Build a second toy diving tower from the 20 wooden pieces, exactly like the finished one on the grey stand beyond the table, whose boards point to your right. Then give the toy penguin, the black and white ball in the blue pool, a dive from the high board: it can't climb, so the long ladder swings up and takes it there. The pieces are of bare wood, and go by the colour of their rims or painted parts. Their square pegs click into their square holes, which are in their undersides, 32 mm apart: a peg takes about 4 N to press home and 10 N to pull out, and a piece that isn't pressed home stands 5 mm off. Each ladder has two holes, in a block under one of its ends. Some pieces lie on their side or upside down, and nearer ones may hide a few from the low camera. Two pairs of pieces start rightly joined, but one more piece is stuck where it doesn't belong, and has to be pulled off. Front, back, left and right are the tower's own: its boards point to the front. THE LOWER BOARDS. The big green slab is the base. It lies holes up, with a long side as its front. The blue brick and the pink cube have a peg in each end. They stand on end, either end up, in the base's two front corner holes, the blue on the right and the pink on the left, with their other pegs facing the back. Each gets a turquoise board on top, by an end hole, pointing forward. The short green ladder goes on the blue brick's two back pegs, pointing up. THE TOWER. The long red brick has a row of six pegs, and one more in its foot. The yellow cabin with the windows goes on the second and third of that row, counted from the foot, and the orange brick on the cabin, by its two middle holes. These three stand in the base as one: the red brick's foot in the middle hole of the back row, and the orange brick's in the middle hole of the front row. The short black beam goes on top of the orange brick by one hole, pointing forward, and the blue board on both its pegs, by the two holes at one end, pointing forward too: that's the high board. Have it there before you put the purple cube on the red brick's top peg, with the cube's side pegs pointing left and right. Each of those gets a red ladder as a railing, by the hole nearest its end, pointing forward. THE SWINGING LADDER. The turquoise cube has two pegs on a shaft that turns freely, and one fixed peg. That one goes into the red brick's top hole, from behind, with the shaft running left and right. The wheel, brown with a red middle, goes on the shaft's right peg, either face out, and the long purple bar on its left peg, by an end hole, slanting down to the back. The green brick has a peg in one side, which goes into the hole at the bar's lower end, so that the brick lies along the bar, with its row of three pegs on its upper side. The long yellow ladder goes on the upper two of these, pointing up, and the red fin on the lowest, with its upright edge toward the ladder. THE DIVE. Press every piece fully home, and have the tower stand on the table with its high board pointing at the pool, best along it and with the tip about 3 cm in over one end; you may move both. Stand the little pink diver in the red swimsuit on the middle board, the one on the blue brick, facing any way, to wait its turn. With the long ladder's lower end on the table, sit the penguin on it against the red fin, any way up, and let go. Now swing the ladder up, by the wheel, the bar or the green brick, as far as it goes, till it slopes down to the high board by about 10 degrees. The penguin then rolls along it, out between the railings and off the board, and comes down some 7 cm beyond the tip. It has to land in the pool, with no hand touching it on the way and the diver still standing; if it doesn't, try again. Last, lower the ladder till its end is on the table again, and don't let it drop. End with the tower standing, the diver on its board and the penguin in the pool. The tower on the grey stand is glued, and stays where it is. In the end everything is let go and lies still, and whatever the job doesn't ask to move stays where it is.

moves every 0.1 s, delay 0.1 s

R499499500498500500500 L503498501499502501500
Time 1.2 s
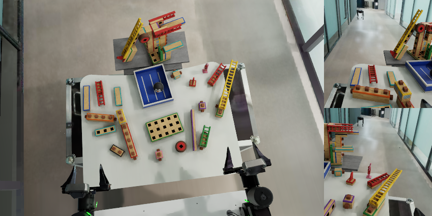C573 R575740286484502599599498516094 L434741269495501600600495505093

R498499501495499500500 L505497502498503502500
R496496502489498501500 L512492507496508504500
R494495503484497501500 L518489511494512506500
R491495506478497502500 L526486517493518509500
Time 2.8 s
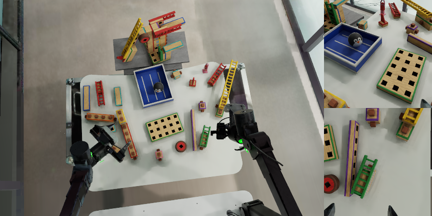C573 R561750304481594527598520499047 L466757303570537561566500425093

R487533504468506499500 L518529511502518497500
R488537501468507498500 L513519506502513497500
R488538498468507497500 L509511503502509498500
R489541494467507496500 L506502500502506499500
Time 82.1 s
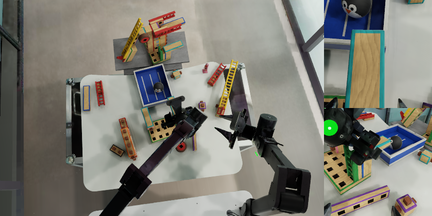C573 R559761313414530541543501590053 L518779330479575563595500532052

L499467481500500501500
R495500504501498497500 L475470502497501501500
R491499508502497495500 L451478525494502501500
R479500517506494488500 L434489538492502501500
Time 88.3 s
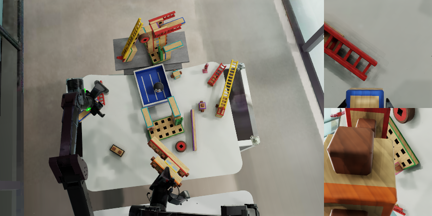C573 R507750265516551585454580461032 L433779333521596520559504419031

R503487504507497497490 L538497433493554496490
R501489505506498499490 L536502432495552492490
R501490505505498499490 L534504430496551489490
R501490505505498499490 L533506430497548486490
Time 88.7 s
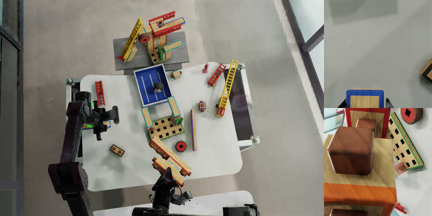C573 R507749264516549586456581461032 L446780308534594495498495400031

R501490505505498499490 L532507431498546483490
R501493504504499499490 L525513445499535485490
R501496502 L517518459500525488490
R501498501 L509518480500513493490
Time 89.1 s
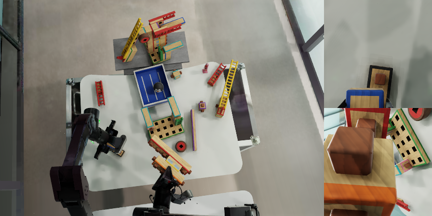C573 R508747265515546588457583464032 L455786288543587475453498412031

L505514492500506496490
L504507497
L503503495
L503499495498500498490
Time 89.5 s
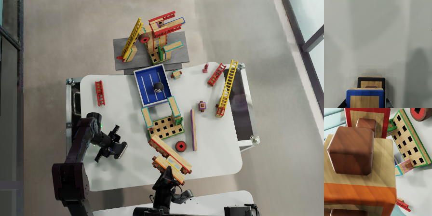C573 R508747266515545588457583464032 L455790287544586475449501414031

L503499495497500498490
L503499494497499498490
L503498494497499499490
L502499495
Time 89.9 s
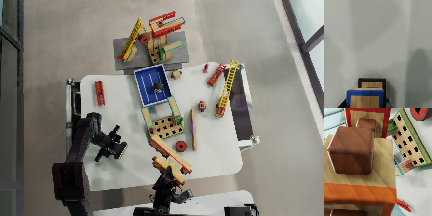C573 R508747266515545588457583464032 L455790287544586474449501414031

L501499497
L501499498
hold
hold
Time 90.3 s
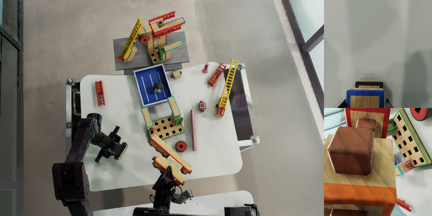C573 R508747266515545588457583464032 L456790286545585473449500414031

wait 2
L501499500502500502490
L501499499504500505490
L500504500503500504490
L497509500501500503490
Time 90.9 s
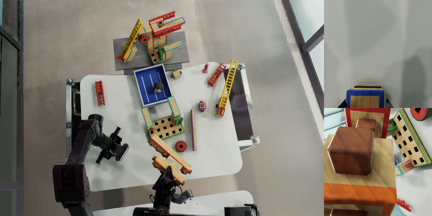C573 R508747266515545588457583464032 L457789285543587475448501414031

L496510500
L496509500
L497508501
L497507501
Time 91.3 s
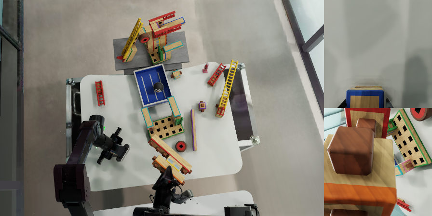C573 R508747266515545588457583464032 L457791285543587475449501414031

L497506501
L497504501
L497504501
L497504500
L496503501
L497503501
L497503500
L498503501
L498503501
L498502501
L498502500
L499496501
L500490501501500500490
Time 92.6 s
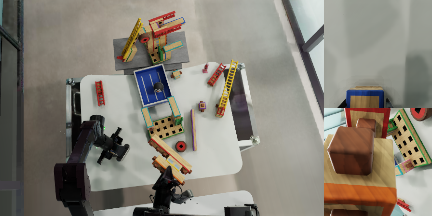C573 R508747266515545588457583464032 L457792285542587475449500414031

L498493501
L499495500499500498490
L501495500
L503495499
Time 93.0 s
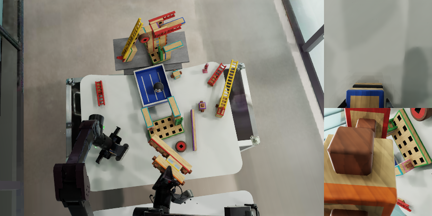C573 R508747266515545588457583464032 L455792286539589475449499414031

L504496497
L505497497
L505500497
L504501497
L504501498
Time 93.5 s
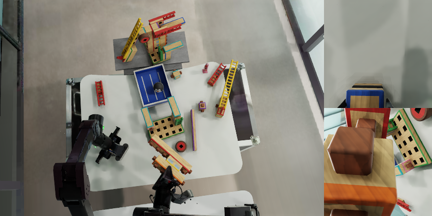C573 R508747266515545588457583464032 L454793286539588475449499414031

L504500499
L504500500
L504499500
L504499499
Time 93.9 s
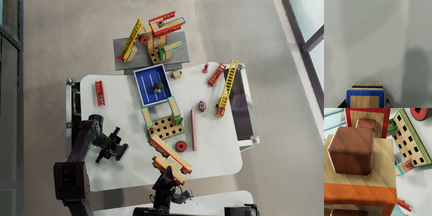C573 R508747266515545588457583464032 L454793286540588475449499414031

L504499499
L504499499
L504499500
L504499499
L504499499
L500504500501500499490
L496509500501500501490
L494512499500501503490
L493514499500502504490
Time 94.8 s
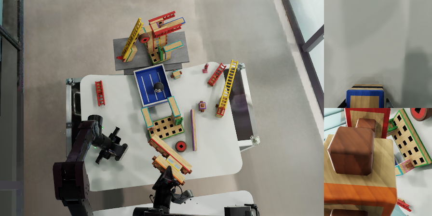C573 R508747266515545588457583464032 L454794286542587475450500414031

L493513500500502504490
L493512500501502505490
L498506500501501503490
L502501500501500500490
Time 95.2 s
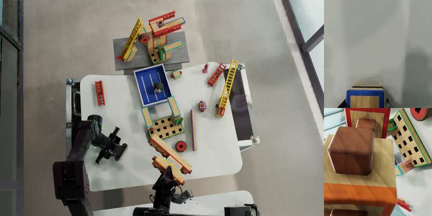C573 R508747266515545588457583464032 L454794286542587475450500414031

L501501500
L501502500
L500503499
L500503499
L500503499
L500503499
L500503499
L500503499
L497505500499501501490
L495507501498501501490
L494511502496501503490
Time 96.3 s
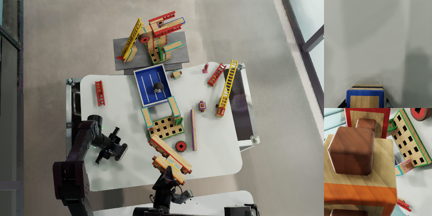C573 R508747266515545588457583464032 L454794286543587474450499414031

L493514503495501505490
L492512502497502503490
L491511502500502501490
L491511501504502500490
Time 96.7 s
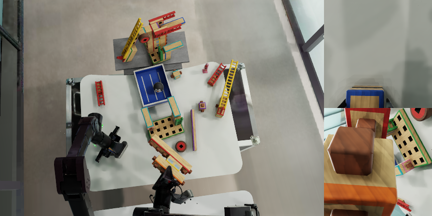C573 R508747266515545588457583464032 L455794286545584469450495414031

L492511500506502500490
L492511500507502503490
L492511500507502506490
L492511500506502509490
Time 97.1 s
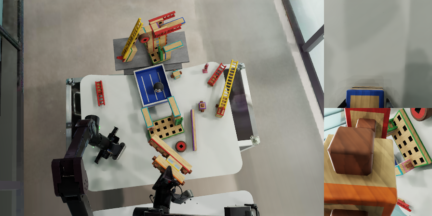C573 R508747266515545588457583464032 L454795286549583475451503413031

L493511500504502511490
L493511501501502512490
L493512502499502512490
L493511502497502510490
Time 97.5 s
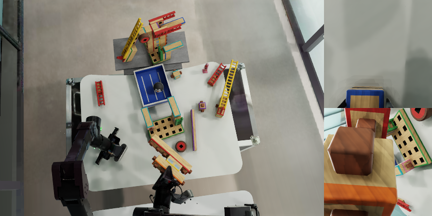C573 R508747266515545588457583464032 L455794286544586476451500413031

L492511503496502507490
L491511502499502504490
L491512501501503502490
L496505501502501499490
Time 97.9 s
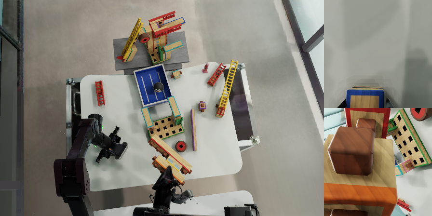C573 R508747266515545588457583464032 L455794286545585472450498413031

L501498501502500498490
hold
hold
hold
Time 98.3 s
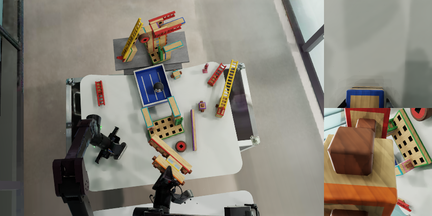C573 R508747266515545588457583464032 L455795286546584473450499413031

hold
L500494500
L500489500500500500490
L503474500497495500490
L507459500495489499490
L519451498485473497490
L529451497476459495490
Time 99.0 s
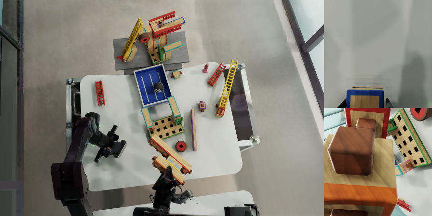C573 R508747266515545588457583464032 L455785287547585474462493408031

L534452495469453494490
L533452496466452494490
L532453497463453493490
L532453497461454493490
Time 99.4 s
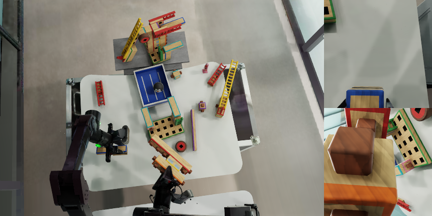C573 R508747266515545588457583464032 L466772286563574476516457411031

L531453497459457492490
L530453498458459492490
L528455498455462491490
L527455498453464491490
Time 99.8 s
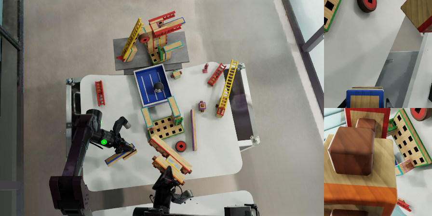C573 R508747266515545588457583464032 L475759286578559479549422460031

L527455497451467490490
L526455497450469490490
L527464492463478491490
L528474486475486493490
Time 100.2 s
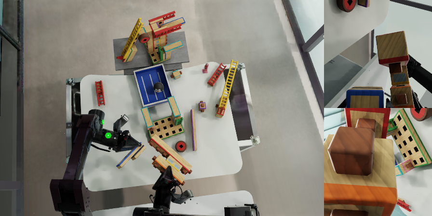C573 R508747266515545588457583464032 L483749285588543481547416526031

L523483487488493495490
L516487492495496495490
L509488496499497495490
L505488499500498495490
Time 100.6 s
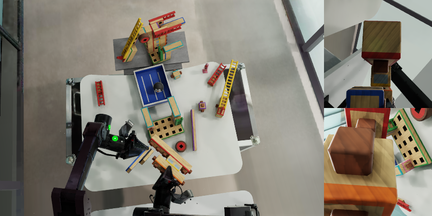C573 R508747266515545588457583464032 L489748281589542482545419537031

L504487499500499495490
L504487499500500495490
L504487499500500495490
L504487499500500495490
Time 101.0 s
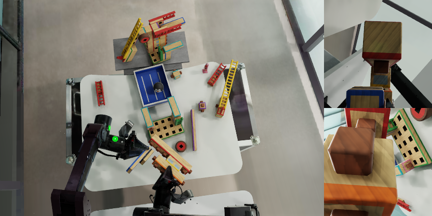C573 R508747266515545588457583464032 L489747281590541483544418537031

L502490499500500496490
L501494499
L501497500
L500498500
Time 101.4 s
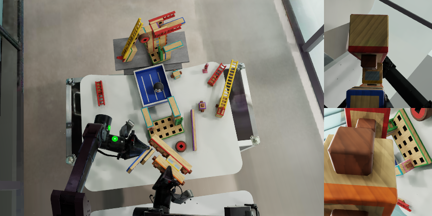C573 R508747266515545588457583464032 L490745281591538483542417537031

hold
hold
hold
hold
